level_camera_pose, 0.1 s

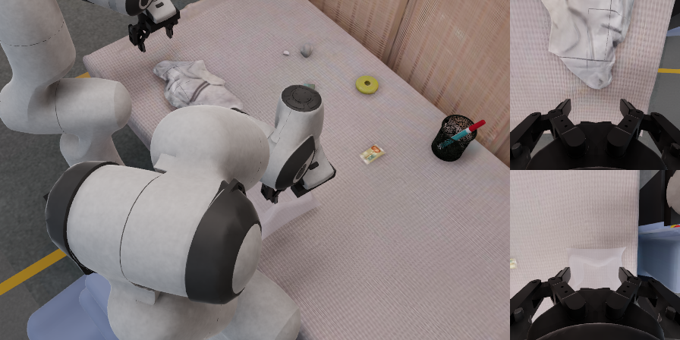R 85 959 526, 1 100 1, -85 1 -53, 85. L -286 1010 1046, -5 100 6, -78 0 -63, 85. Camera 1106, 0 86 52, 100 0 0
R521740381501600501415501447085 L429753512495600506422500437085

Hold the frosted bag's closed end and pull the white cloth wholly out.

R522737379500600500416500446085 L427748511494600507422499437085
